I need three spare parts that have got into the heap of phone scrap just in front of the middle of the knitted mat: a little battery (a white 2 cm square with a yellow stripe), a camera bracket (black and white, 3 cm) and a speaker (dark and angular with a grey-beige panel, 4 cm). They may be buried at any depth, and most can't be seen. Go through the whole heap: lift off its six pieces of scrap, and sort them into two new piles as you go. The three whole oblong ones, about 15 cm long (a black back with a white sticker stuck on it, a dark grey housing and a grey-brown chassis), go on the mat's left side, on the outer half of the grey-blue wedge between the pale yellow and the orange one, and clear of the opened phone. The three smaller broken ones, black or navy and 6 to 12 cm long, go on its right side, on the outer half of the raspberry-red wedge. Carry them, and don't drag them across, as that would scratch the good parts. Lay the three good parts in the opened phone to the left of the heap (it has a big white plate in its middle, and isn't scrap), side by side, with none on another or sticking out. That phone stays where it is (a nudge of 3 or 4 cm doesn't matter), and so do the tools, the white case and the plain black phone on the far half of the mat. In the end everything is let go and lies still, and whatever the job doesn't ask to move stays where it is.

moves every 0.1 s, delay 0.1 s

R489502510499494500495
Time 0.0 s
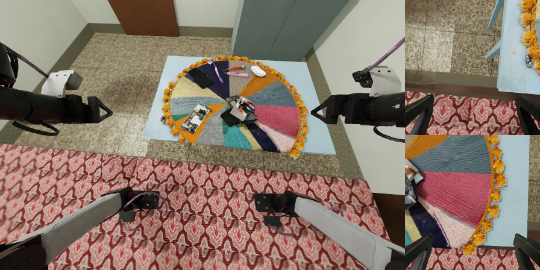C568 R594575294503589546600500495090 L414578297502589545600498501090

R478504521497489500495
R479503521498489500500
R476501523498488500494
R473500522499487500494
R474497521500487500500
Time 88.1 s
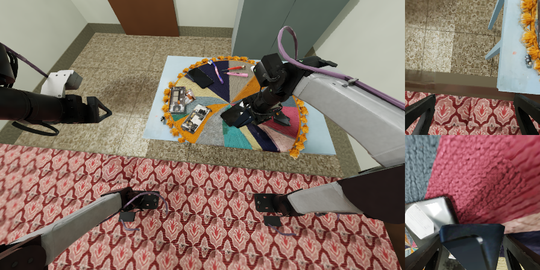C568 R551612314494599514539516409066 L414578297502589545600498501086

R501478498506500502500
R501469497509500502500
R502461495511500503500
R503456492512500503500
R503464491509500503500
R502476492505500502500
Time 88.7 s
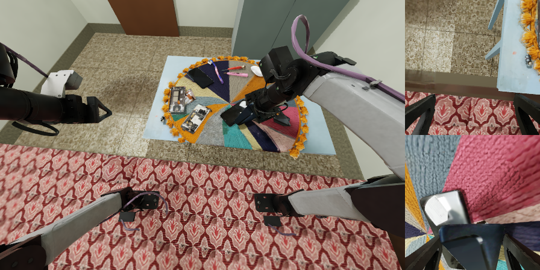C568 R551604315491596525538526411066 L414578297502589545600498501086

R502485493
R502488493
R502488493
R502488493
R502488493
R502490494
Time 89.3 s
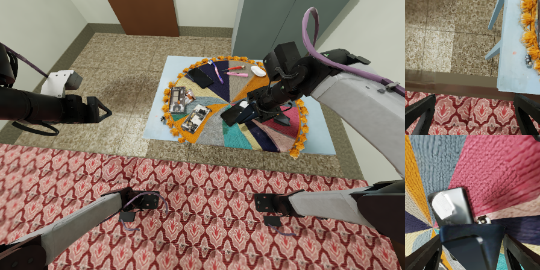C568 R551602314490596526538527412066 L414578297502589545600498501086

R501493496
R500498498
hold
hold
hold
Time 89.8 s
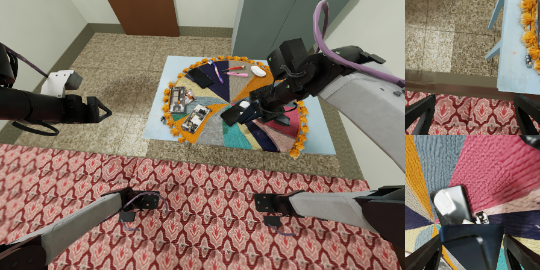C568 R552600313490596526538528412066 L414578297502589545600498501086

hold
R511495503501496498500
R522489505502491495500
R535488508501486492500
R540490507499482490500
R529497503498484492500
R529503501495483491500
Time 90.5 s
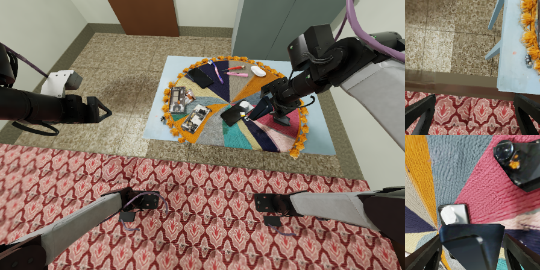C568 R565594317494595529549529418066 L414578297502589545600498501086

R532508501492481490500
R524508502493484492500
R530509502493483492500
R533510499491481492500
R526509500493484494500
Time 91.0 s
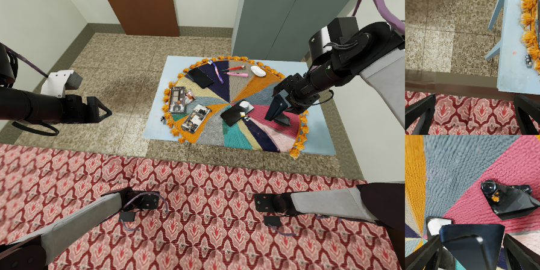C568 R576594317498597523566519427066 L414578297502589545600498501086

R529514500491484494500
R529518498488482495500
R522517500490485496500
R518523501489488498500
R511527499488490499500
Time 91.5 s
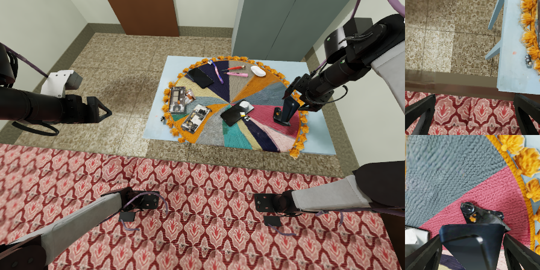C568 R589597318501599515577509437066 L414578297502589545600498501086

R506523500490493500500
R502525501491495500500
R501523501492498500500
R500523502492499501500
R500521501493499500500
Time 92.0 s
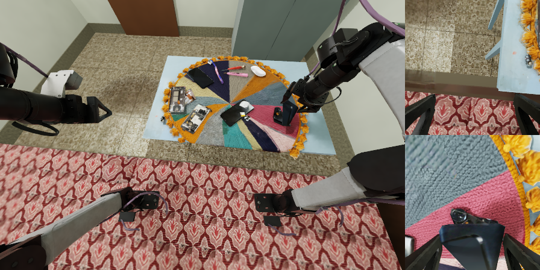C568 R590603319500600507581504441066 L414578297502589545600498501086

R500519501493499500500
R500516500494500500500
R500518500494500500500
R500519500494500500500
R500518500494500500500
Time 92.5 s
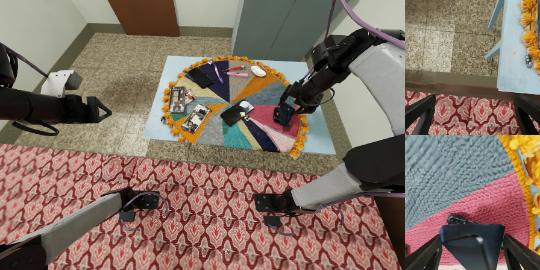C568 R590606319500600504581502441066 L414578297502589545600498501086

R500518500494500500500
R500517499494500500500
R500515499495500500500
R500513499495500500500
R500512499496500500500
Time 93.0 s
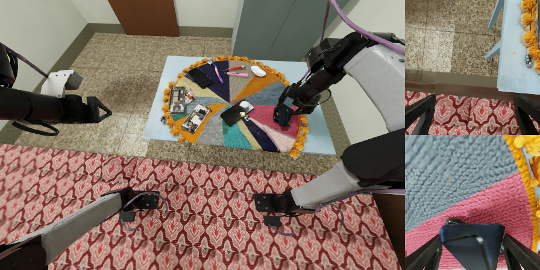C568 R590608319500600502581501441066 L414578297502589545600498501086

R500512499496500500516
R500512499496500500516
R500511499496500500511
R500508499
R500504498
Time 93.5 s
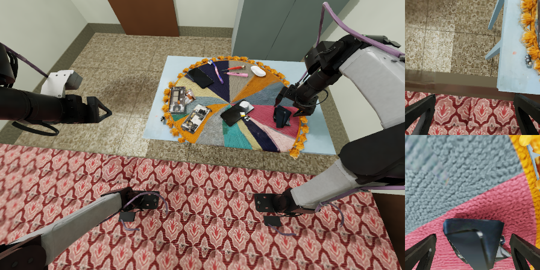C568 R590611319499600498581500441081 L414578297502589545600498501086

hold
hold
hold
hold
hold
hold
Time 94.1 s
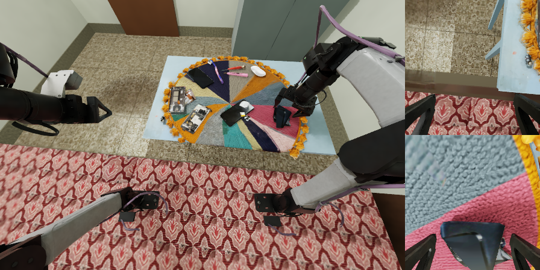C568 R590611319500600498581499441081 L414578297502589545600498501086

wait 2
R500489499504500500500
R500478499507500499500
R498465498512499499500
R496452497516499498500
R486454498518494497495
R475463499518489496495
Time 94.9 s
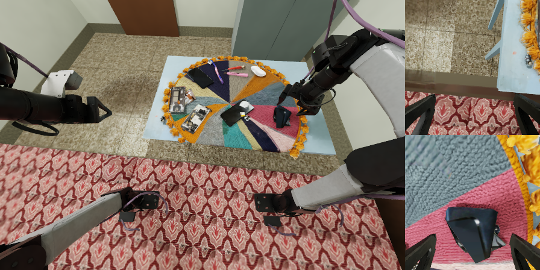C568 R589601317501600509581504442080 L414578297502589545600498501086

R464476502517484495492
R459483506518481495492
R460485509519481495492
R461483509520481495492
R461482509521481496492
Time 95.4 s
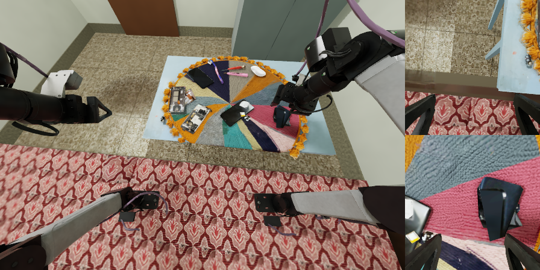C568 R572596313502597526594507466065 L414578297502589545600498501086

R461483508521482497492
R461484506521482497492
R461484506521482498492
R473484508517488499492
R476483508517489500492
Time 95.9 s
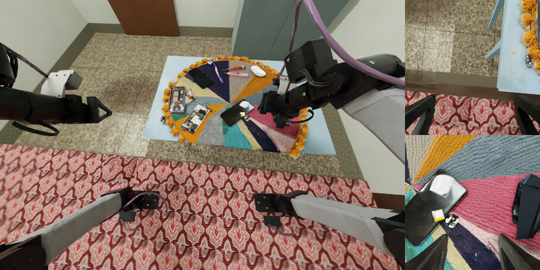C568 R558595310498592539599507488053 L414578297502589545600498501086

R478484508516490500492
R476486504515490500492
R479485506514492501494
R483485507513493502492
R485485507512494502493
